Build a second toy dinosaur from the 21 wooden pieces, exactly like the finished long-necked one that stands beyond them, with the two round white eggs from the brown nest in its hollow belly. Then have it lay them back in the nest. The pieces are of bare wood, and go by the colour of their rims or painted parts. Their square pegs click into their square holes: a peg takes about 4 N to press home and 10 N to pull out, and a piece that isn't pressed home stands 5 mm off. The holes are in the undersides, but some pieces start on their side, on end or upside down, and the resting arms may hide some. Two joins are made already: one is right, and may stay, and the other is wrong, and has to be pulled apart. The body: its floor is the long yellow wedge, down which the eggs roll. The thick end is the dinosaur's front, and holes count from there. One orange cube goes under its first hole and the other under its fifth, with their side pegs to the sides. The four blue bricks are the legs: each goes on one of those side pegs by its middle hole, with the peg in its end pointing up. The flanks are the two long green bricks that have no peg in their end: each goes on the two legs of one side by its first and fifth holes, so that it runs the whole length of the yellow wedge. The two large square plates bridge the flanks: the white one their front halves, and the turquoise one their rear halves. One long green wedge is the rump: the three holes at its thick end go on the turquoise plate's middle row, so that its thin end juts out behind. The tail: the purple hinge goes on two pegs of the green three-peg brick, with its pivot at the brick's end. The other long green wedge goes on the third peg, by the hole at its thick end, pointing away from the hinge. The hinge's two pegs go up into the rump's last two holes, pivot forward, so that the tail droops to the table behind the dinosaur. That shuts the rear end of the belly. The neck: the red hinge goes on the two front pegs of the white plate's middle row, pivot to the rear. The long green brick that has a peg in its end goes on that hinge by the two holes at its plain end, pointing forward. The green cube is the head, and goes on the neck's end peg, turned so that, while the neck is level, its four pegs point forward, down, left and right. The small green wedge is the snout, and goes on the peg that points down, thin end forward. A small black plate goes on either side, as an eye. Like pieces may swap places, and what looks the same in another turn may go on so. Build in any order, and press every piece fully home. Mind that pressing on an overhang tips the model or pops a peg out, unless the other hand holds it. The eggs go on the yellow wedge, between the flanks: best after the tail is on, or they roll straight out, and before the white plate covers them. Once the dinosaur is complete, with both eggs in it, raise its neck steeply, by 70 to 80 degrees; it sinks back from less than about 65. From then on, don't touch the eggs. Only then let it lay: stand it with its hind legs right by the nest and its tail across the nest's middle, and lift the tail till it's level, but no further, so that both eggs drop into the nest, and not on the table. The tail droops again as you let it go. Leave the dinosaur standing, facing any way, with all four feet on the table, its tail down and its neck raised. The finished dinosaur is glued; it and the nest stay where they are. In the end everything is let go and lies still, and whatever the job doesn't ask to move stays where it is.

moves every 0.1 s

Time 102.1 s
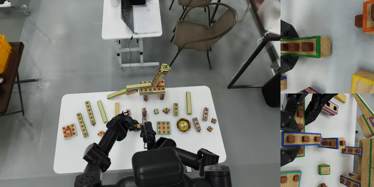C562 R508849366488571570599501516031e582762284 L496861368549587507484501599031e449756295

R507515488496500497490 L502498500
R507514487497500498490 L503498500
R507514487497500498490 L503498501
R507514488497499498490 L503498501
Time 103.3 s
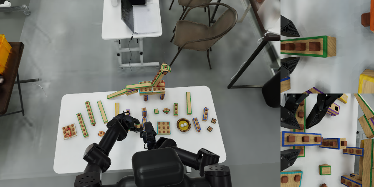C562 R509850366488571569599501516045e583762285 L498860368550586507485501599046e449756294

R505510491497500498500 L494504499
R505510492 L494503500
R505509493 L495502500
R505509492 L495502500
R506498482498500499496 L487489499500499501510
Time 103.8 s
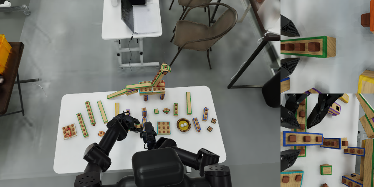C562 R509849365488572569599500516047e584762284 L498860368550586507485501599048e448756294

R507487472 L479476498500499501510
R507495471 L478479498500499501508
R506507476498499498500 L483489497
R507512481498500498500 L488494498
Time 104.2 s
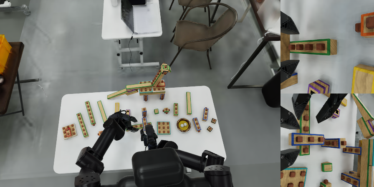C562 R510844360488571569599501516044e588762282 L494852367551586507485501599057e440758289

R506511483498500498500 L489495499
R506510485498500498500 L490496499
R506510485498499498500 L490497499
R506511485498499498500 L490497499
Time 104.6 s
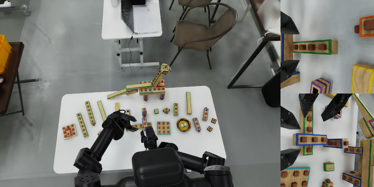C562 R510845357488571569599501517044e589762280 L492848367551586507485501599057e438758288

R506511485 L489497499
R505510487 L491499499
R505509489 L492502499
R505509491 L493503499
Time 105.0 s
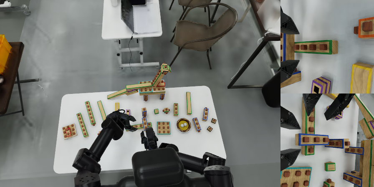C562 R510845355488571569599501517044e590762280 L492847367551586507485501599057e436758287

R505510491 L493503499
R506510491 L493503500
R506510491 L495503500
R505510491 L496502500
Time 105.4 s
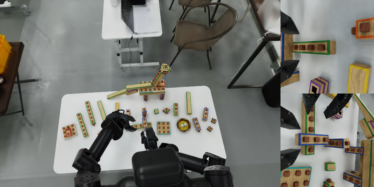C562 R510845355488571569599501517044e590762280 L491847367550586507484501599057e436758287

R505510491 L496502500
R505510491 L497501500
R505510491 L497501500
R505510491 L496502500
R505510491 L496502500
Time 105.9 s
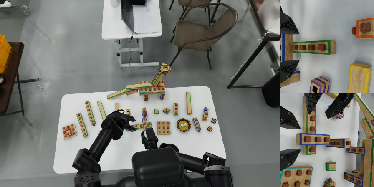C562 R511846355488572569599500517044e590762280 L491847367550586507485501599057e436758287

R504507493 L496502500
R502505496 L496502500
R501503498 L496502500
R501502498 L496502500
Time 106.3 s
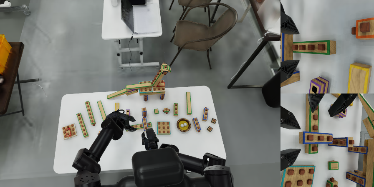C562 R511847354489572568599499517044e590762279 L491847367550586507484501599057e436758287

R500501498 L497502500
R500501498 L498501500
R500501498
R500502498
R500501498
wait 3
L505511501501500500500
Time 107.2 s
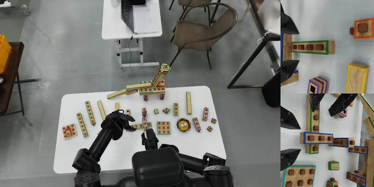C562 R511847353489572568599499517044e590762279 L490848367550587507484501599057e437758287

L509519501
L512520499
L511515501
L509511502
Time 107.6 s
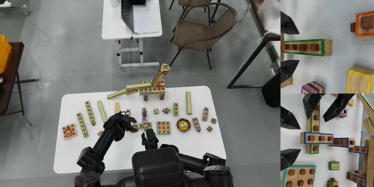C562 R511847353489573568599499517044e590762279 L493855367550587508484501599057e441758289

L507509501
L506507501
L506506501
L506505501
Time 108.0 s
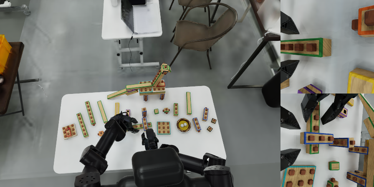C562 R511847353489573568599499517044e590762279 L495859367549587508484501599057e445757292

L506505501
L506506501
L505504501
L504501501501501500460
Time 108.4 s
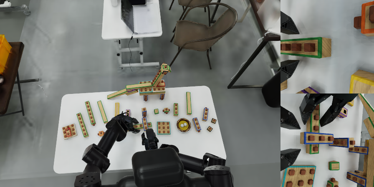C562 R511847353489573568599499517044e590762279 L496861368549587508484501599053e448757293

L503500501501501500460
L502500500501500500460
L501500500500500500470
L501500500500500500470
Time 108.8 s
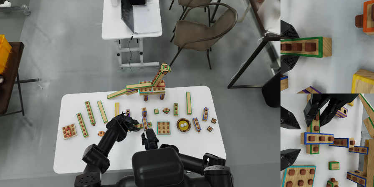C562 R511847353489573568599499517044e590762279 L496861368549587508484500599031e448757293

L501500500500500500470
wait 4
R498495506502501501500
R495489511504501501500
R495491509503501501500
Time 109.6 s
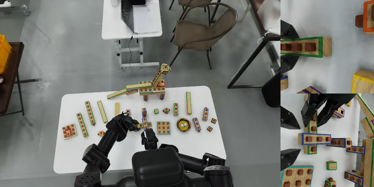C562 R511846354489571569599499516044e590762279 L496861368549587508484500599031e448757293

R497495506
R499497504
R500498504
R500498504
R500498504
R500497504
R500497504
R499498503
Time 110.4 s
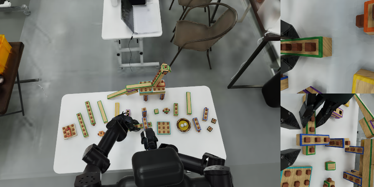C562 R510845355489571570599500516044e589762279 L497861368549587508484500599031e448757293

R499498503
R499498503
R500498503
R500498502
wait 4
R499506509
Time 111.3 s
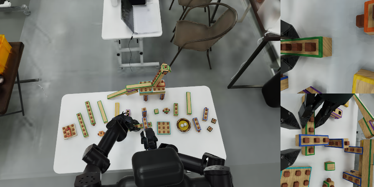C562 R510845356489570570599500516044e589762280 L497861368549587508484500599031e448757293

R499511515
R499512516
R498509513
R498506509
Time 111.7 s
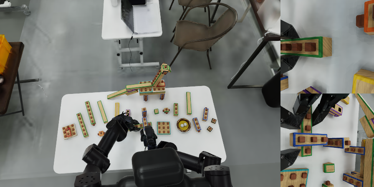C562 R510849361489570570599500516044e585763282 L497861368549587508484500599031e448757293

R498505508
R499505507
R499505507
R499505506
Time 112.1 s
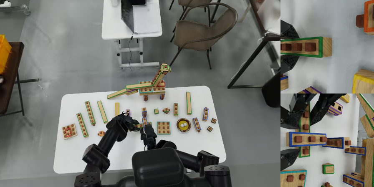C562 R509852363489570570599500516044e583763283 L497861368549587508484500599031e448757293

R498505506
R498504505
R499502504500499500460
R499500502500499500460
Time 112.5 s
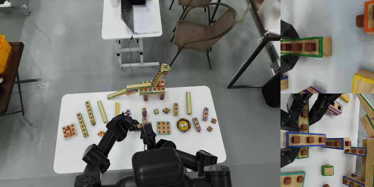C562 R509853365489570570599500516033e581763283 L497861368549587508484500599031e448757293

R500500501500500500466
R499500500500500500470
R499500500500500500470
R499500500500500500470
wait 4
R499500500501499501490 L498503496499500500490
R499500500502498502490 L496507493498500501490
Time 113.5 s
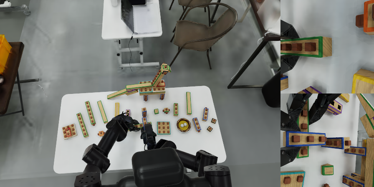C562 R509853365488570571599500516031e581763283 L497861368549587508484500599031e448757293

R499500500501498502490 L495507492
R499498501502499503490 L495508491
R499496502502498504490 L494509490
R499494503502498503490 L494509490
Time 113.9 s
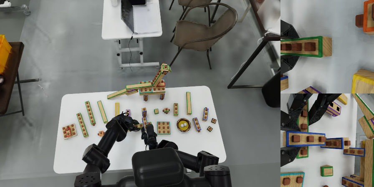C562 R509853365484568571598503518032e583763282 L497861368550586508484500599032e448757293

R498492504 L494509490498500502490
R497492505 L493509491498500502490
R496490506502499501490 L493509491498500502490
R496489507503498501490 L493509492498499502490
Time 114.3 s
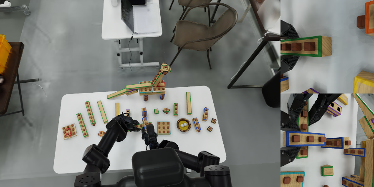C562 R510853365484568571598503519032e584763282 L497861367550586508484500599032e448757293

R495488507503500502490 L492509492498499502490
R494487507502503502490 L491509492498499503490
R494487507502502502490 L491509492498500503490
R493488507502499502490 L491509493498500503490
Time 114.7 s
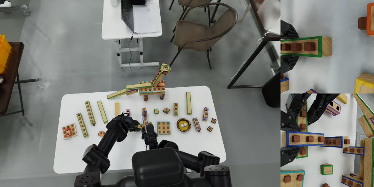C562 R510852365485568571598502518031e584763282 L498861367550586508484501599032e448757293

R494489507503499502490 L491509493
R494489507503499502490 L490509493
R493489507503499502490 L490509493
R493489507502499502490 L490509493
R493489507502500502490 L490509493
R493489507503500502490 L490509493
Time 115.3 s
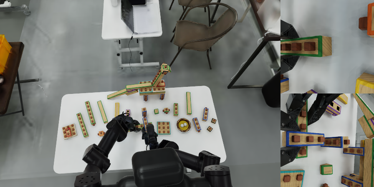C562 R510852365485568571598502518031e584763282 L498861367550586507484501599032e448757293

R493489507503500502490 L490509493
R493489507503500503490 L490509493
R493489507503501502490 L490509493
R492490507503502500490 L490510493
R492490507504503500490 L490510493
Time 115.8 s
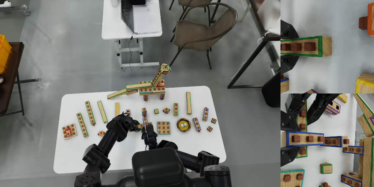C562 R510852365488568572599501516031e583763282 L498861367550586507484501599032e448757293

R492490507504503500490 L490509493
R493489507502503500490 L491509493
R493489507500503500490 L491509493
R493490507503501501490 L491509493
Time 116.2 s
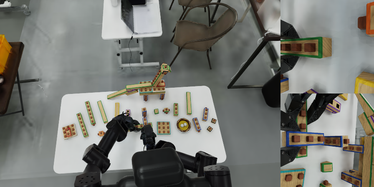C562 R510851364492568573599498513031e580764282 L497861367550586507484501599032e448757293

R493491508508500503490 L491509493
R494491507505500503490 L491509493
R494491506500500502490 L492509492
R494490507 L492509492
